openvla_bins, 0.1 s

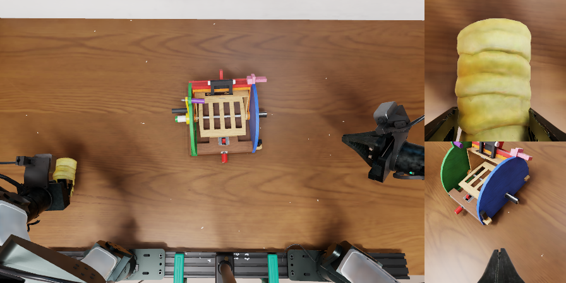R 280 -2 586, -69 -31 66, 67 -61 41, 0. L -391 112 734, 1 -19 98, 100 -4 -1, 49. Camera 786, 0 -32 -95

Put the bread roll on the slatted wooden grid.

128 128 128 128 128 128 0 128 128 128 128 128 128 122
